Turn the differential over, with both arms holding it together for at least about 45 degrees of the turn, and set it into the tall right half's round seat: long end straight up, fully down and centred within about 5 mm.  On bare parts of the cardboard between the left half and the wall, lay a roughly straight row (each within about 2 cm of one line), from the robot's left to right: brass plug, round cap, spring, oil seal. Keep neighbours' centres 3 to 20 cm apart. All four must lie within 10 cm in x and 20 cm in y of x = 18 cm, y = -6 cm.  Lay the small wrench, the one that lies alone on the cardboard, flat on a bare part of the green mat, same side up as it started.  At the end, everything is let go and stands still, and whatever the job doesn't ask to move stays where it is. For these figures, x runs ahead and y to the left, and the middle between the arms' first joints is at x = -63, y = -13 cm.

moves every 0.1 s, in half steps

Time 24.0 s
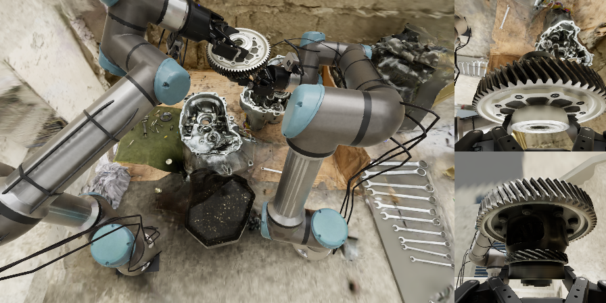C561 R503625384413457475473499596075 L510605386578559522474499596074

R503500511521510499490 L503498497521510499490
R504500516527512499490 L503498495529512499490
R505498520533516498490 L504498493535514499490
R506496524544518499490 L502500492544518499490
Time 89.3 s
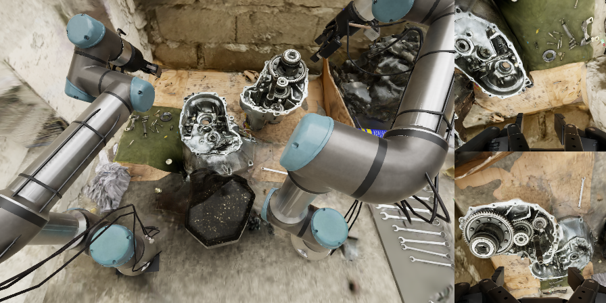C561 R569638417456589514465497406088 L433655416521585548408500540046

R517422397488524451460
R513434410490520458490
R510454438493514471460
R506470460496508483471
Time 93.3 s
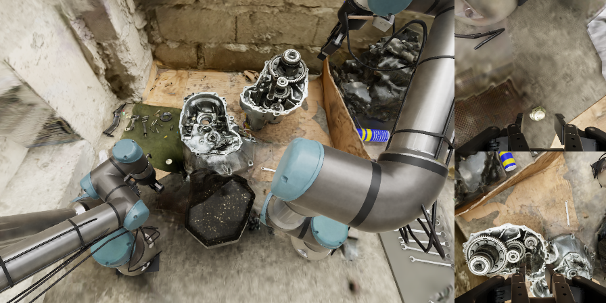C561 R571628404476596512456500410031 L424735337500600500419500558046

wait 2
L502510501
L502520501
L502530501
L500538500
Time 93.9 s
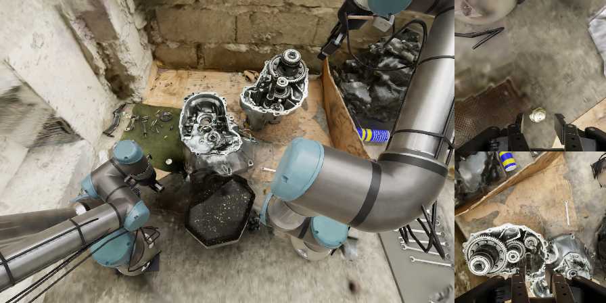C561 R571628404476596512456500410031 L424737337500600500419500558046

L500540500
L500542500
L500536500
L500532500
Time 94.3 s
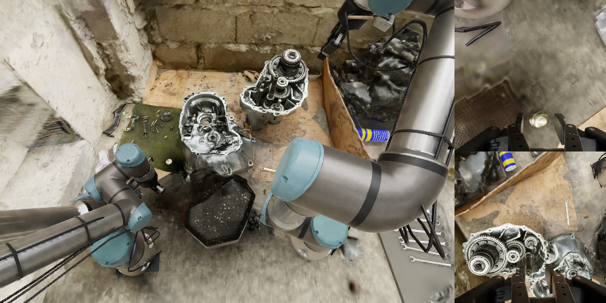C561 R571628404476596512456500410031 L424742337500600500419500558046

L500522500
L500514500
L500506500
hold
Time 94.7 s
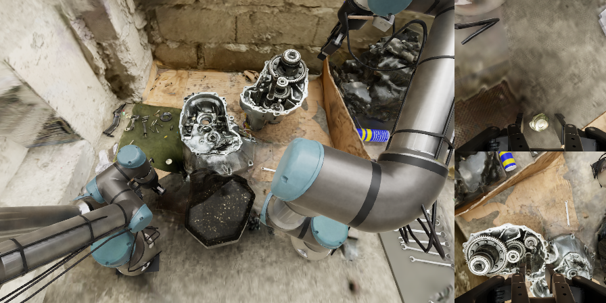C561 R571628404476596512456500410031 L424744337500600500419500558046

L500500500500500500460
L500498500500500500460
L500498500500500500460
hold
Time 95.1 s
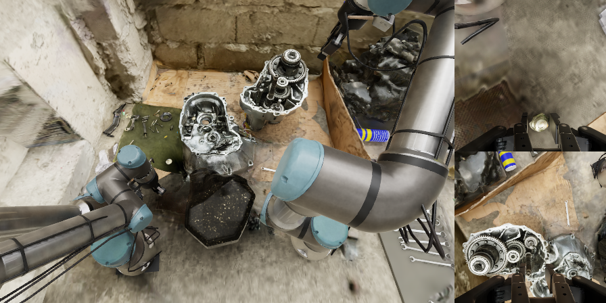C561 R571628404476596512456500410031 L424744337500600500419500558031

L500498500500500500466
L500498500500500500473
L502498501500500500473
L502498501500500500473
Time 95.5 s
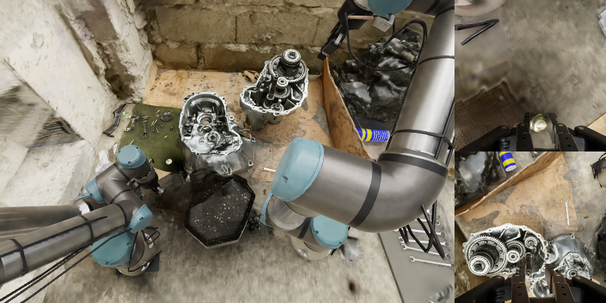C561 R571628404476596512456500410031 L423744337499600500419500558027

hold
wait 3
L499478502
L499454502
L491430520500498500490
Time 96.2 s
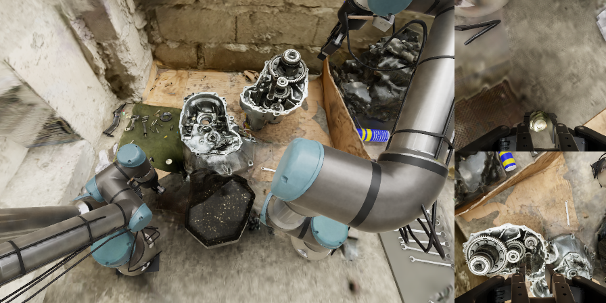C561 R571628404476596512456500410031 L424741337499600500419500558027

L483412535500496500490
L467402564500492500490
L456398590500488500490
L448400604500486500490
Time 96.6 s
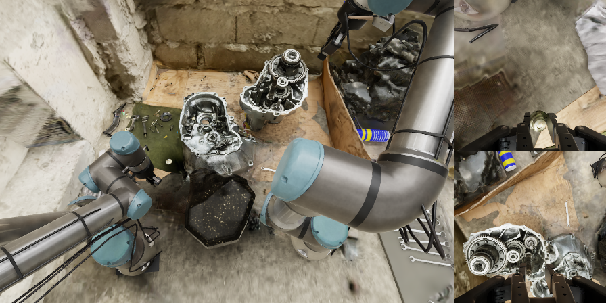C561 R571628404476596512456500410031 L421730344500600500417500556027

L444404612500486500490
L449418600500486500490
L455430585500488500490
L468452560500492500490
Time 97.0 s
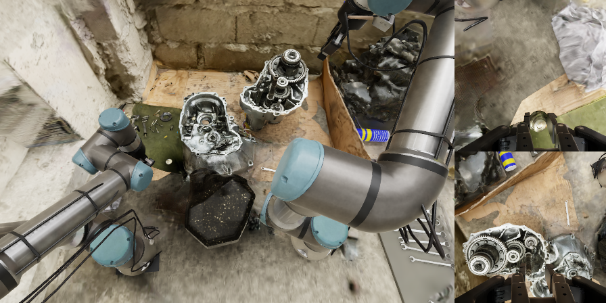C561 R571628404476596512456500410031 L415720356500600500414500551027

L478470538
L487484519
L494494509
L495498503
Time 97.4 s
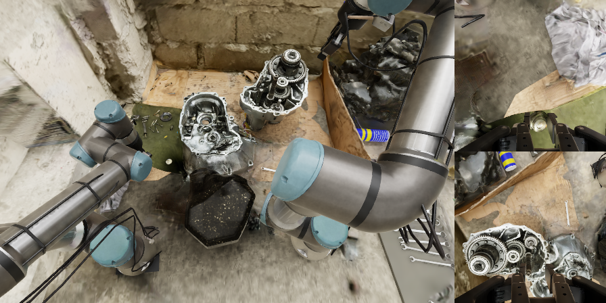C561 R571628404476596512456500410031 L414717359500600500413500550027

hold
hold
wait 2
L502498507
L509490523500496500490
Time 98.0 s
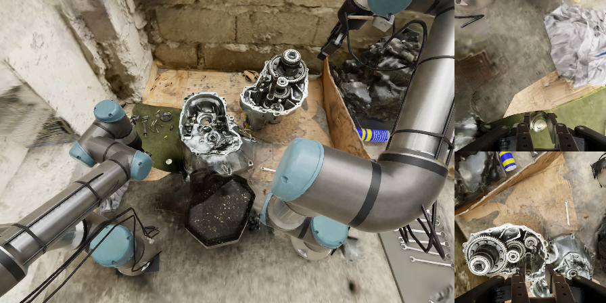C561 R571628404476596512456500410031 L413717360500600500413500550027

L518476550500494500490
L530462584500488500490
L541450620500484500490
L552444656500478500490
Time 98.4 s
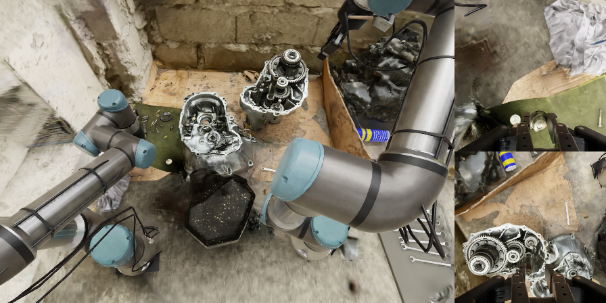C561 R571628404476596512456500410031 L415714366500600500412500547027

L562442690500474500490
L569448720500470500490
L570458746500468500490
L555474694500474500490
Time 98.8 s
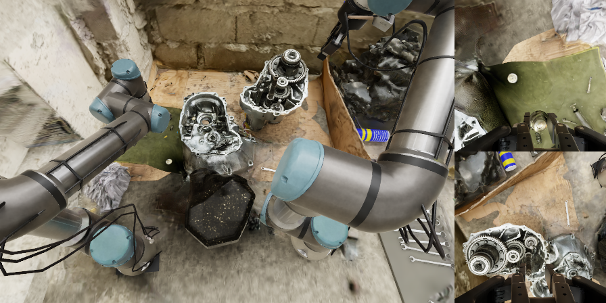C561 R571628404476596512456500410031 L424706393500600500407500536027

L554488706500474500490
L552504720500472500490
L554522746500468500490
L544522697500474500490
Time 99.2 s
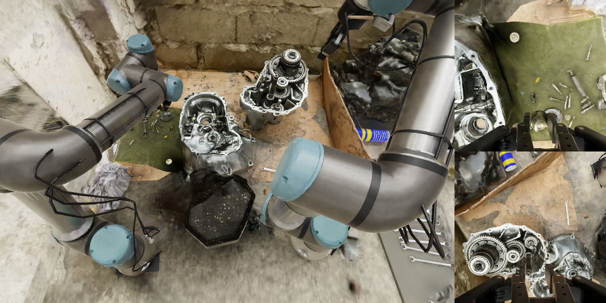C561 R571628404476596512456500410031 L430706419499600500403500525027

L539540707500472500490
L536556710500470500490
L531576721500468500490
L528594724500466500490
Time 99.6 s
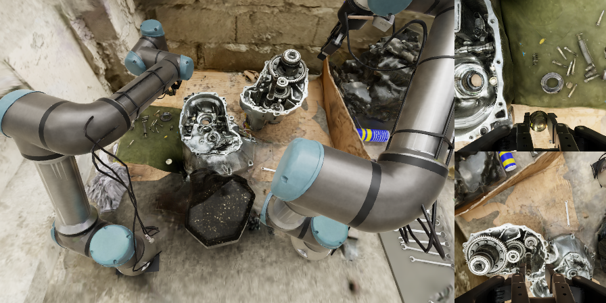C561 R571628404476596512456500410031 L435711445499600500401500513027

L521608712500468500490
L514614692500470500490
L508612667500472500490
L504604637500476500490
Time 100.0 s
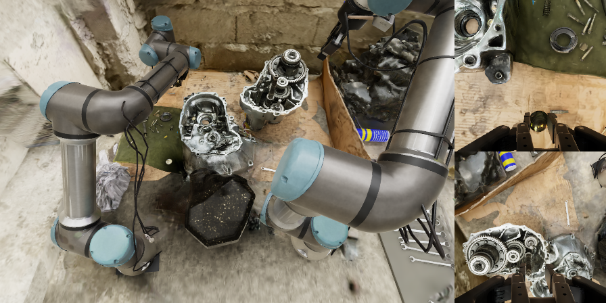C561 R571628404476596512456500410031 L437724469500600500400500500027

L501588608500480500490
L499566576500486500490
L500544548500492500490
L501526527
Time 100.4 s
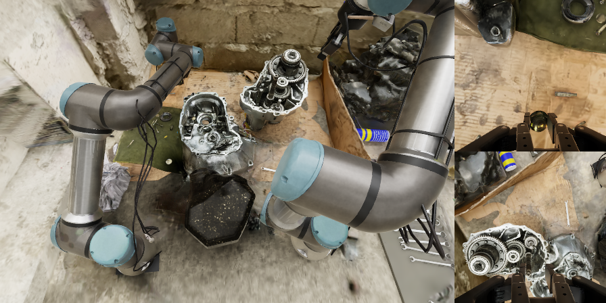C561 R571628404476596512456500410031 L437733479500600500400500494027

L501514513
L501508504
L501504502
hold
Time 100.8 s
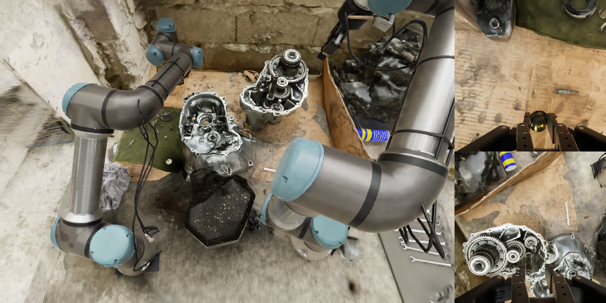C561 R571628404476596512456500410031 L437734481500600500400500493027

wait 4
L501510498
L501520498
L501530498
L501540498
L501544498
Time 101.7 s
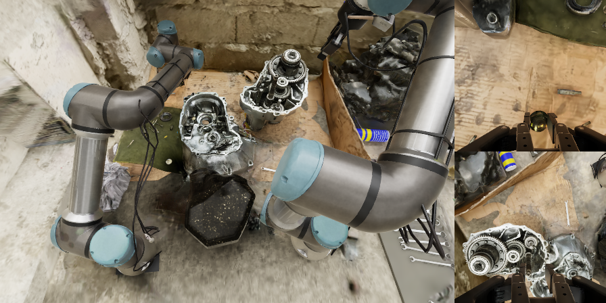C561 R571628404476596512456500410031 L437737481500600500400500493027

L501544498
L501538498
L501530498
L501522498
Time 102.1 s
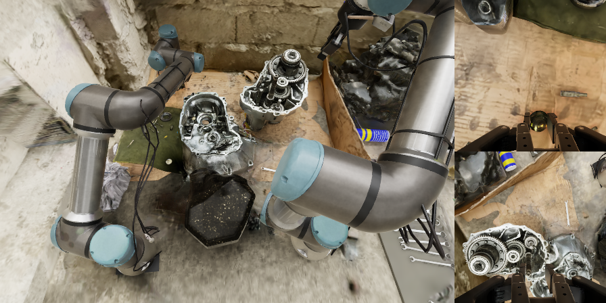C561 R571628404476596512456500410031 L437741481500600500400500493027

L501514498
L501508498500500500519
L501506498500500500519
L501504498500500500519
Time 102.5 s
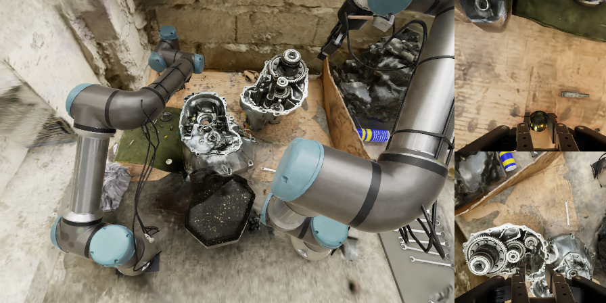C561 R571628404476596512456500410031 L437742481500600500400500493029

L501502498500500500519
L501502498500500500516
hold
hold
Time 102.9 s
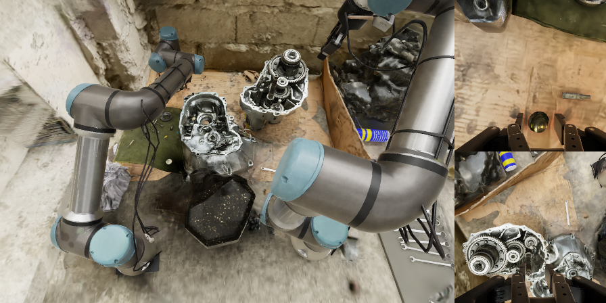C561 R571628404476596512456500410031 L437743480500600500400500493046

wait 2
L499496502
L499496502
L499496502
L500470500
L499446498
L494418474500508500500
L488400449500514500500
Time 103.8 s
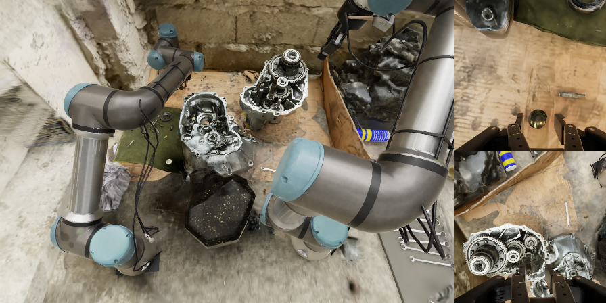C561 R571628404476596512456500410031 L436738480500600500400500494046

L480392416500524500500
L474390386498532499500
L469390366498536499500
L466390355500540500500
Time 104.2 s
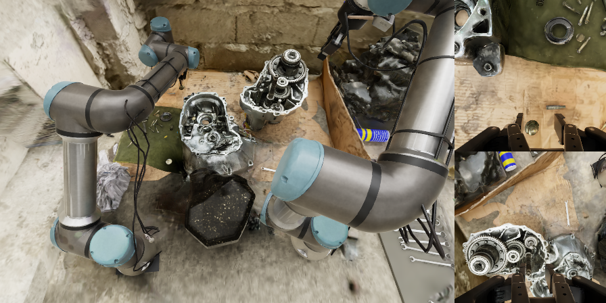C561 R571628404476596512456500410031 L434724468499600500400500505046

L474418386500532500500
L475418382500532500500
L474416379500532500500
L471406366500536500500
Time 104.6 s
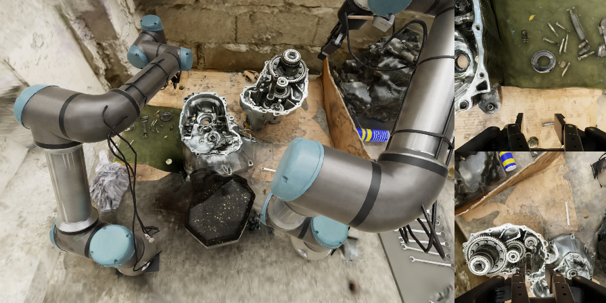C561 R571628404476596512456500410031 L430713453500600500402500519046

L467398357500540500500
L474422386500532500500
L473420383498532499500
L472418379498532499500
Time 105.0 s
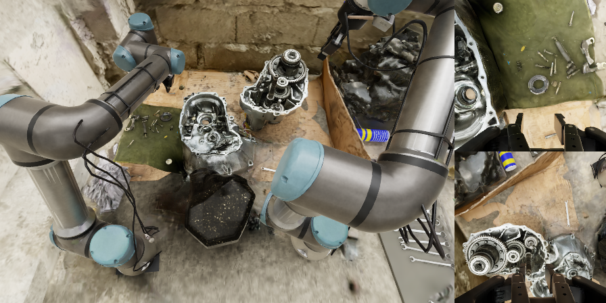C561 R571628404476596512456500410031 L427702438500600500406500533046

L472410371498536499500
L469404364500538500500
L475414376500534500500
L476426393500530500500
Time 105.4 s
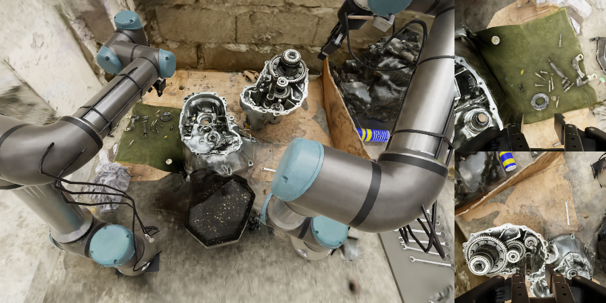C561 R571628404476596512456500410031 L423691423500600500411500546046

L485450424500520500500
L490470452498512499500
L495486472498508499500
L498496485
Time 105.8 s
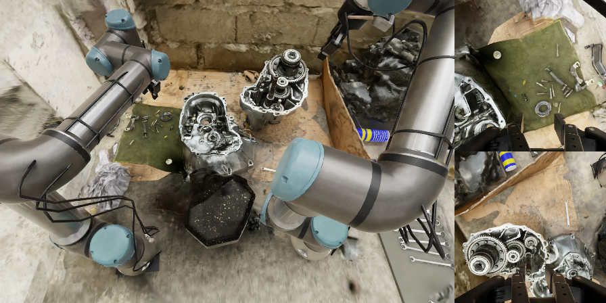C561 R571628404476596512456500410031 L422685416500600500415500552046

L500500492
L499502496
hold
hold
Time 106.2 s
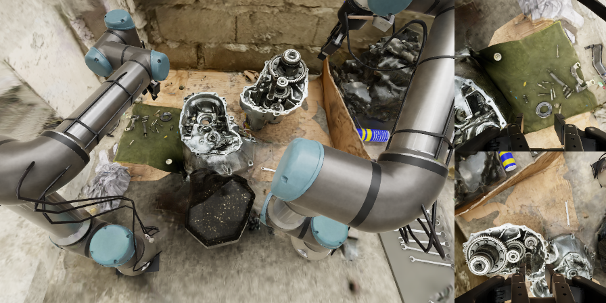C561 R571628404476596512456500410031 L422685415500600500415500553046

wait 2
L503508497
L515532483500506500500
L531566461502514501500
L547602432502524501500
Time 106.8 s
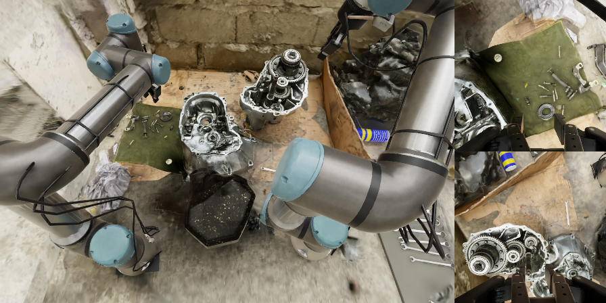C561 R571628404476596512456500410031 L423689413500600499416500555046

L557638401502532501500
L560666371502540501500
L554682347500544500500
L543688327500546500500
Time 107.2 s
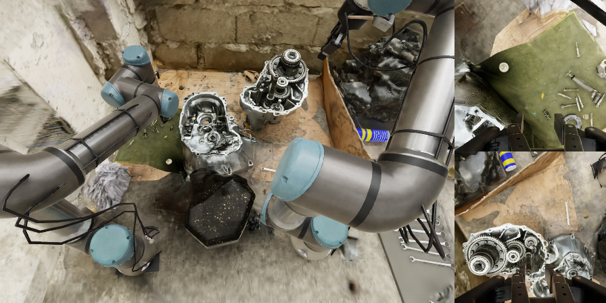C561 R571628404476596512456500410031 L430708399500600500426500567046

L528680321500546500500
L514662326500542500500
L505636346502536501500
L498600382502528501500
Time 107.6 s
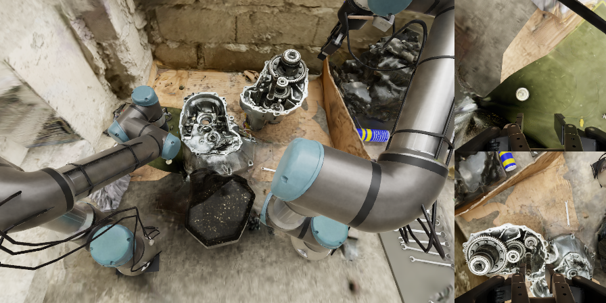C561 R571628404476596512456500410031 L433728379500600499439500579046

L497564423502518501500
L497536456500512500500
L497518479
L498508491
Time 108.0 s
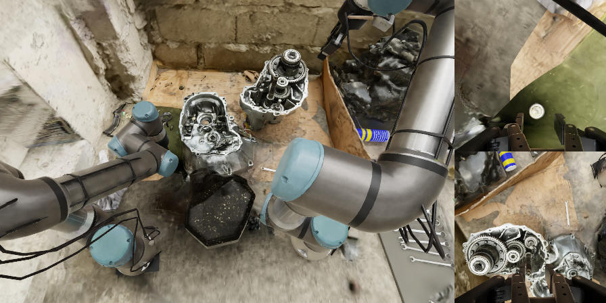C561 R571628404476596512456500410031 L432734371500600499444500583046

L501504496
hold
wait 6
L499510502
L498520501
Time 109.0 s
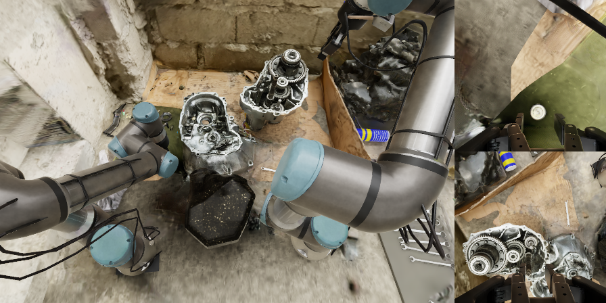C561 R571628404476596512456500410031 L432734371500600500444500583046

L498532499
L496540499
L496544499
L498544499
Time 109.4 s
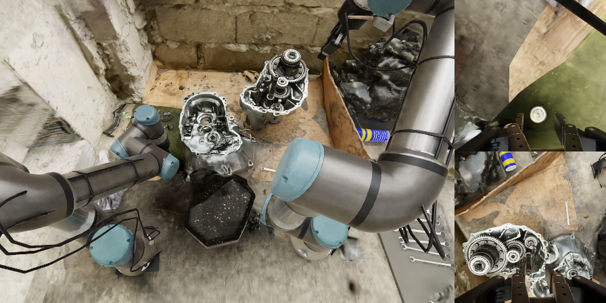C561 R571628404476596512456500410031 L432738371500600500444500583046

L498540499
L499534498
L499524498
L499516498
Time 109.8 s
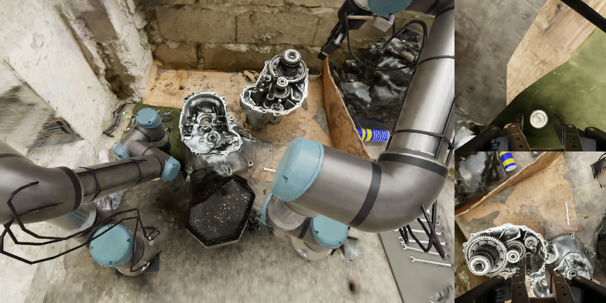C561 R571628404476596512456500410031 L432742371500600500444500583046

L499508498
L498502499
L498500499500498500460
L498498499500500500460
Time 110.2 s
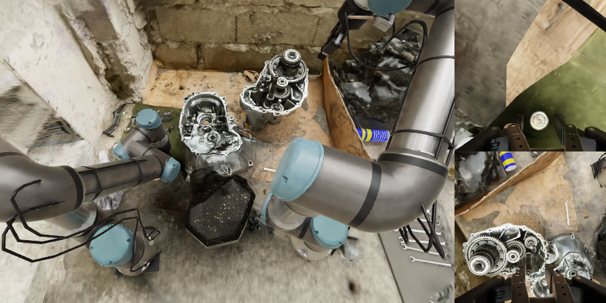C561 R571628404476596512456500410031 L432743371500600500444500583046

L498498499500500500460
hold
L500498500500500500467
L500498500500500500474
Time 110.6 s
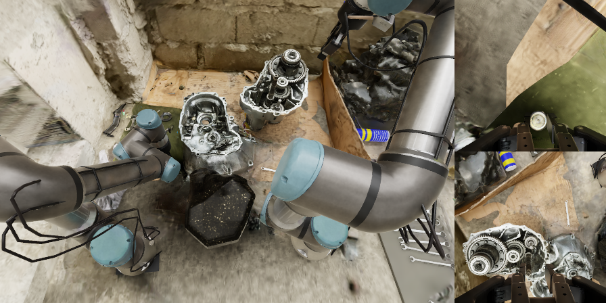C561 R571628404476596512456500410031 L432743371500600500444500583026

L500498500500500500474
L500498500500500500474
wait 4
L499476502
L501454504
L498428524
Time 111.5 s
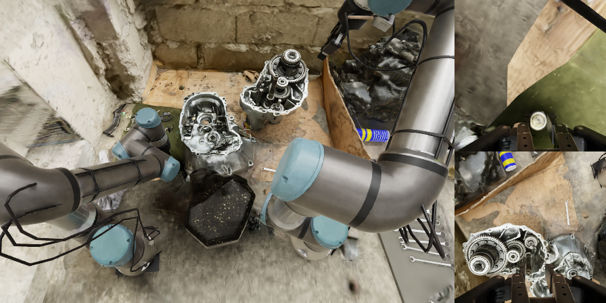C561 R571628404476596512456500410031 L432742371500600500444500583026

L497410543500498500490
L493400575500496500490
L490396601
L489394621500494500490
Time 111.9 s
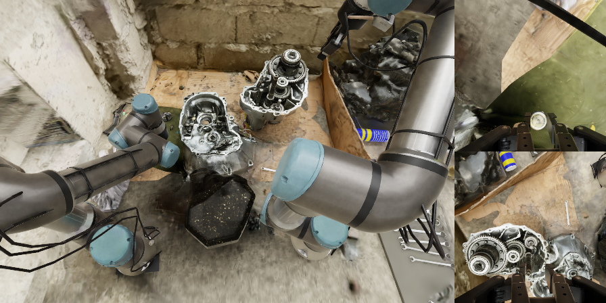C561 R571628404476596512456500410031 L432729379500600500443500582026

L488396633500494500490
L487396639500494500490
L486396641500494500490
L485396643500494500490
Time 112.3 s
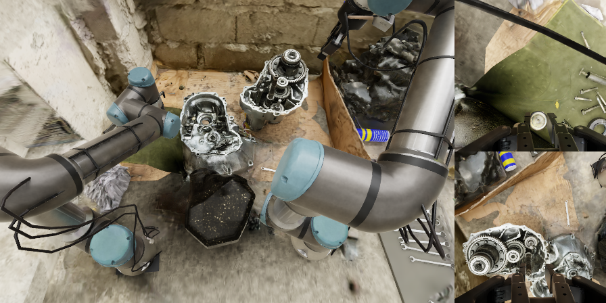C561 R571628404476596512456500410031 L430717395500600500441500581026

L485396643500494500490
L487400639500494500490
L488404635500494500490
L488418617500494500490
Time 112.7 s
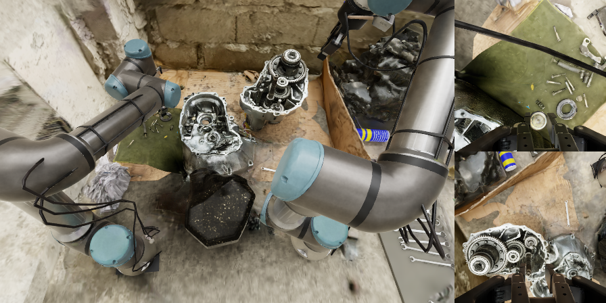C561 R571628404476596512456500410031 L429704412500600500439500579026

L491432599
L493454568
L495472542
L496486524
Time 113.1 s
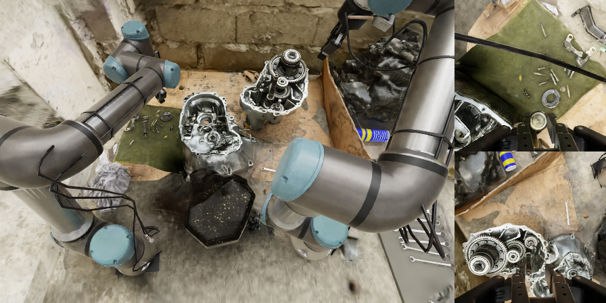C561 R571628404476596512456500410031 L428698421500600500438500578026

L499496512
L499500504
hold
L501504496
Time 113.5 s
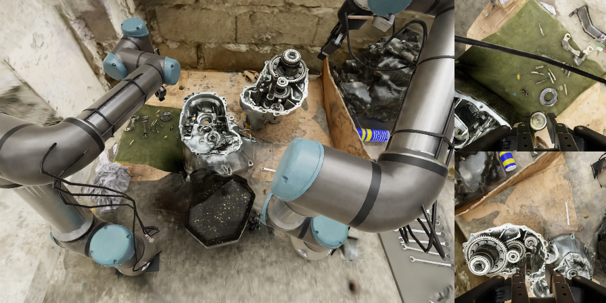C561 R571628404476596512456500410031 L428697423500600500438500578026

L501504496
L501504496
L501504496
hold
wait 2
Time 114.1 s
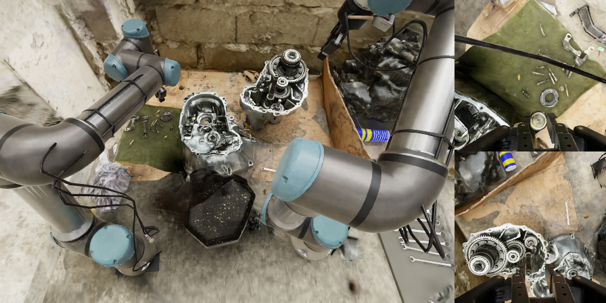C561 R571628404476596512456500410031 L428697423500600500438500578026

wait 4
L503500511
L514508543500498500490
L531522587500496500490
L549544637499494502490
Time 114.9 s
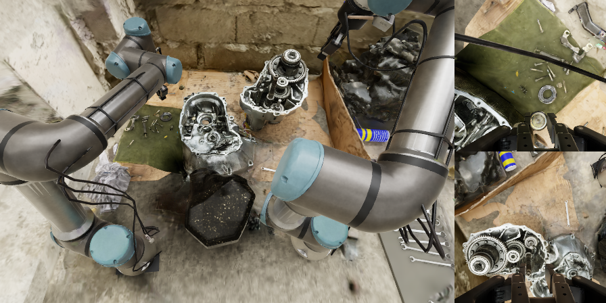C561 R571628404476596512456500410031 L429698427500600500437500578026

L567568681499492502490
L579596713499490502490
L562584673500492500490
L565606680500492500490
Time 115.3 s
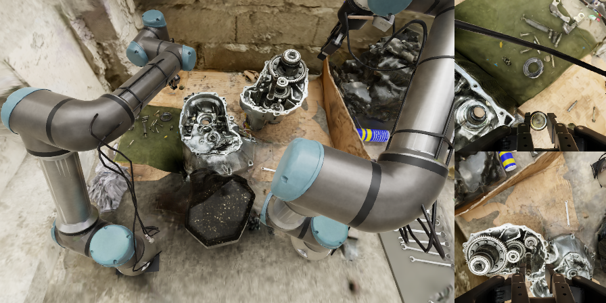C561 R571628404476596512456500410031 L438706449500600500435500576026

L565626678500492500490
L567646681500492500490
L563658669500492500490
L555650645498492499490
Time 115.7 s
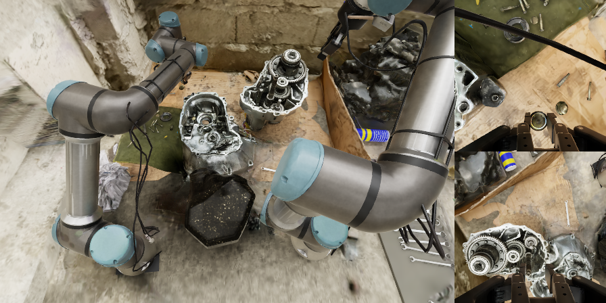C561 R571628404476596512456500410031 L445722470500600500432500573026

L541622606498494499490
L527586569
L515554539
L508530519
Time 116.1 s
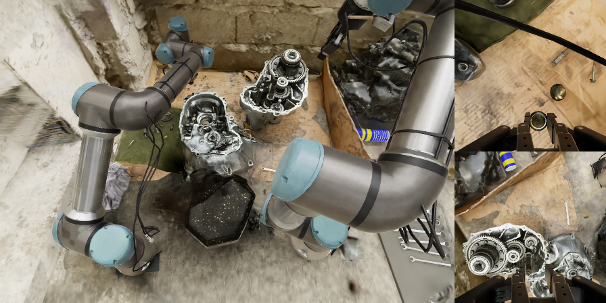C561 R571628404476596512456500410031 L449733481500600500431500572026

L504516509
L501510502
L501508502
L500506500
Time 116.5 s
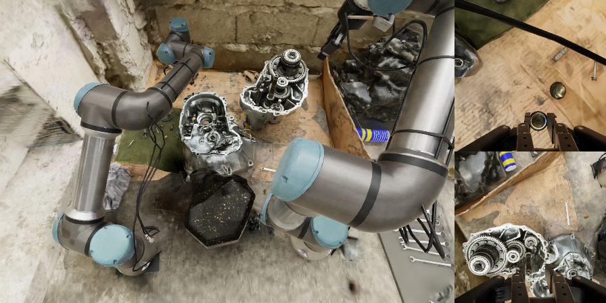C561 R571628404476596512456500410031 L450734481500600500430500572026

hold
hold
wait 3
L500510500
L500520500
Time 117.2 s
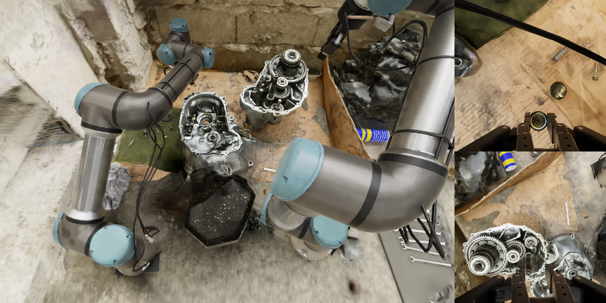C561 R571628404476596512456500410031 L450735481500600500430501572026

L500530500
L500538500
L500542500
L500544500
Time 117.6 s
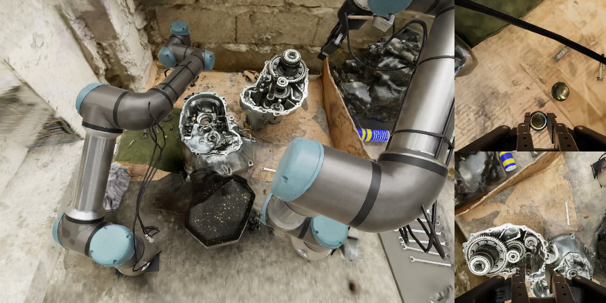C561 R571628404476596512456500410031 L450739481500600500430501572026

L500538500
L500530500
L498520499
L498512499
